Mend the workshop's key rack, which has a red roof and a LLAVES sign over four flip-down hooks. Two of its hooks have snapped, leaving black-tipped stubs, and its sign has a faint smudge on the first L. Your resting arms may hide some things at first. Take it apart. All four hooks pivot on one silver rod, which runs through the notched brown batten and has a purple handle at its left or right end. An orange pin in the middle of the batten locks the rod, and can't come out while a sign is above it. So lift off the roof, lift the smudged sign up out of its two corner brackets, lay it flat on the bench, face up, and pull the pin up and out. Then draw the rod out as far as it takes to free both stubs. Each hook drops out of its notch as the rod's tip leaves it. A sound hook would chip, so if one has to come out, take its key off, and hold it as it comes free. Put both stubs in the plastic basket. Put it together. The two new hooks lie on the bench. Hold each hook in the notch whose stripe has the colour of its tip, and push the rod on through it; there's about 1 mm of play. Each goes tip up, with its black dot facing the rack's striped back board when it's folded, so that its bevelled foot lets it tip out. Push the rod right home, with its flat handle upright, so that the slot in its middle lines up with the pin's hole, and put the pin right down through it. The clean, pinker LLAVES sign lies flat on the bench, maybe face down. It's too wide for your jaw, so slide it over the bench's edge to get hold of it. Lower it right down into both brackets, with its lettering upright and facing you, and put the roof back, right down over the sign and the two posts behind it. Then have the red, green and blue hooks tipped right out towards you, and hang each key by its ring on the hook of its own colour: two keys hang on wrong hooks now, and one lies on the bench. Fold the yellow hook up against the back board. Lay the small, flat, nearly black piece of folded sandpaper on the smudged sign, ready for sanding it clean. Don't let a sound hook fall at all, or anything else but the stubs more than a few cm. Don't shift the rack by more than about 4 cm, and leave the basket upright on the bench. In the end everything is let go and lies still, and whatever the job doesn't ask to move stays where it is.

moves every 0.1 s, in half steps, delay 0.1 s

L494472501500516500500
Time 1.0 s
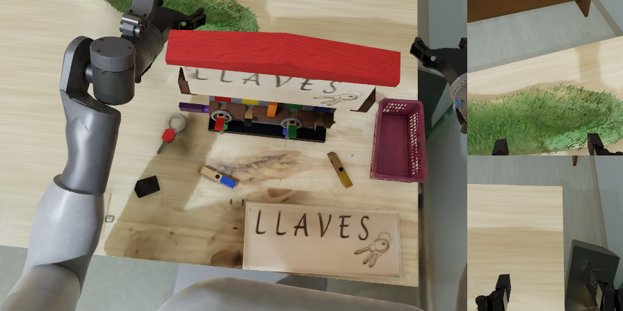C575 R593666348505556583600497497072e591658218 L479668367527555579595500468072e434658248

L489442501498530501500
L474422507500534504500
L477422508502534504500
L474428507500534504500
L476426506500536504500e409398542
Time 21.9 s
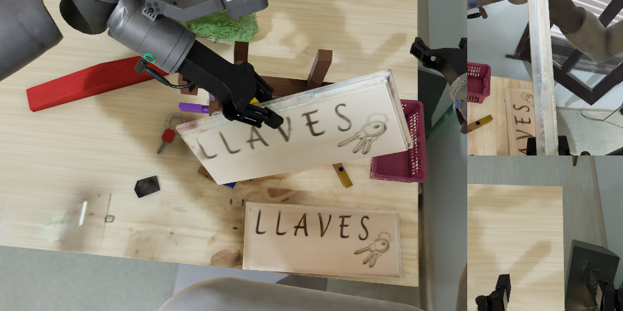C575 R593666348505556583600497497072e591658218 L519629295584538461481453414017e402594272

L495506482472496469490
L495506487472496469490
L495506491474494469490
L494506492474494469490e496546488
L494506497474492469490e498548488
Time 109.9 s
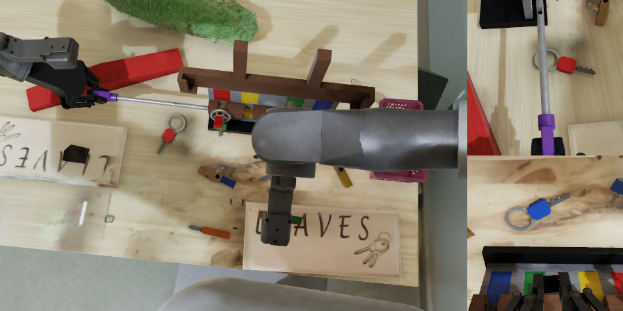C575 R525680297505598520400504505014e590576270 L443686328570571492489499401010e394605260

R544498485495496498490e522466481
R561496488495494498490
R577498486495494498490
R546500489
R546500496497496499490
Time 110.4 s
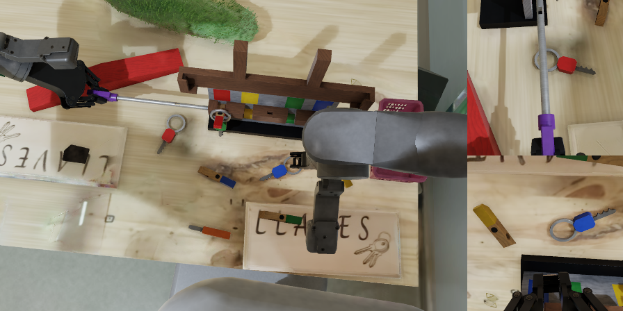C575 R538680294505599516400505501014e600571264 L443686328570571492489499401010e394605260

R558502503496494502490
R576502507496494502490
R549502503
R547502507500498500490
R558504514499494503490
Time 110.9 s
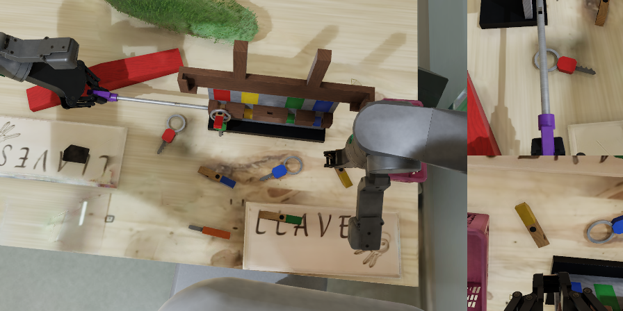C575 R551680295503599515400504495014e610571257 L443686328570571492489499401010e394605260

R573504518499494503490
R548502513e539520470
R545502512500498500490e539526470
R553506515499494503490
R569506519500494504490
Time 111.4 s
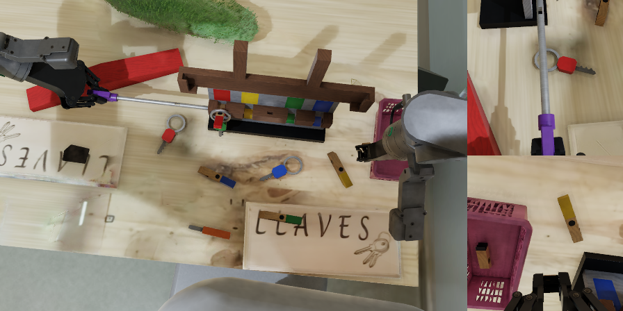C575 R566681299501599514401502490014e619574249 L443686328570571492489499401010e394605260

R546504509
R544514510498498501490
R551524516499494503490e524532478
R562528514e526538472
R530536505
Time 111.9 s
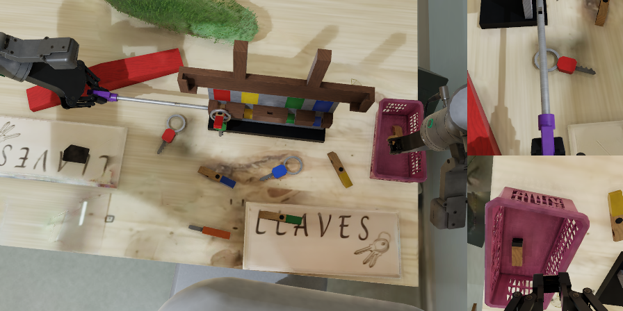C575 R580685303499599514401501486014e625578244 L443686328570571492489499401010e394605260

R505538502
R496536497
R499530498
R498526496
R499520498
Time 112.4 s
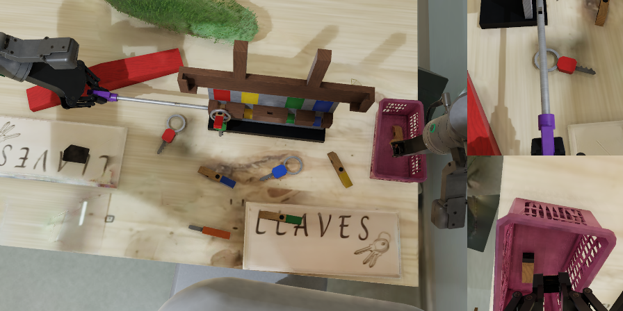C575 R581692303498599514401500486014e625583244 L443686328570571492489499401010e394605260

R497518499
R497518499e501518502
R499518498e503518501
R499516498
R497508499
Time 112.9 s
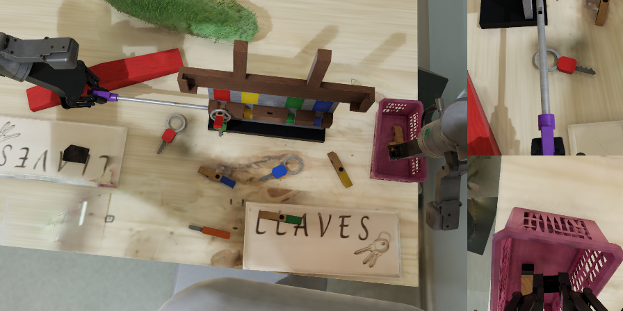C575 R581697303498599514401500486014e625586244 L443686328570571492489499401010e394605260

R496502502500498500520
R496500502500498500520
R498500501500498500516
hold
hold
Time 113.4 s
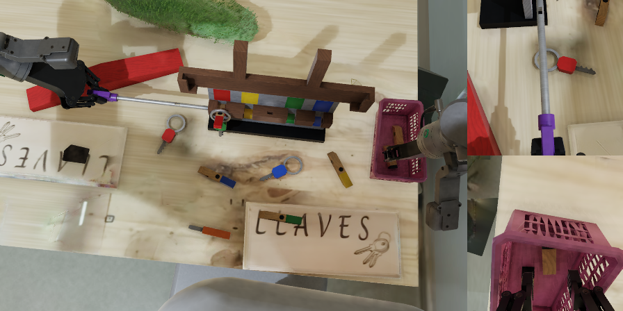C575 R581697303498599514401500486031e625586244 L443686328570571492489499401010e394605260

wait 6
R498466501
R498430501
R472432499517496502500
R448454492531490504500
R457480482520490503500
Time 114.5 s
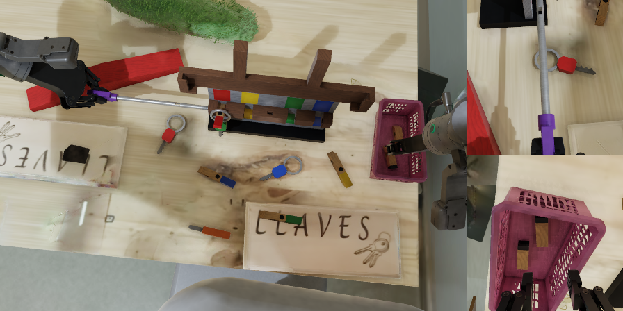C575 R576686303497597524402502482031e628583240 L443686328570571492489499401010e394605260

R457482482520490503500
R447476485531488504500
R457484480520490503500
R459508474516488505500
R455518479524484507500
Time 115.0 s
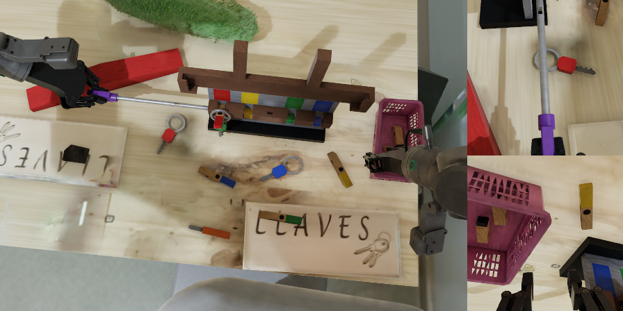C575 R565682301492590544404505473031e630585235 L443686328570571492489499401010e394605260

R462522468513488507500
R480530472503492505509
R488532486505492504509e507528487
R492536481503494505506e508532485
R494530485501496506500
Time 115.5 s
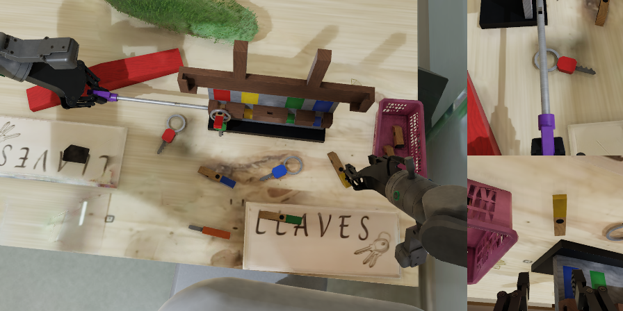C575 R558688296482585550407502464039e632590233 L443686328570571492489499401010e394605260

R496524488500496504500
R498520492501498502500
R499518494501498502500
R498518492501498502500
R498518492501498502500e504518491
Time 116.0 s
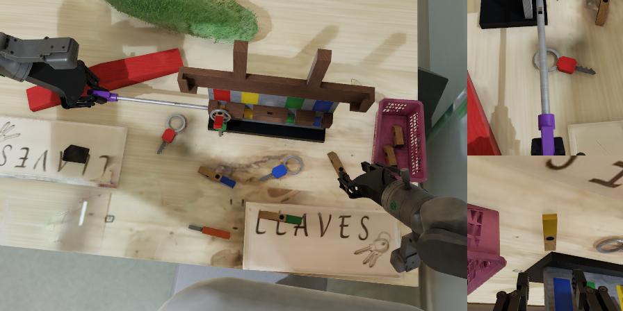C575 R557693294478583551408500461039e632593232 L443686328570571492489499401010e394605260

R496516493501496502500e503518489
R500510496
R504504498
hold
hold
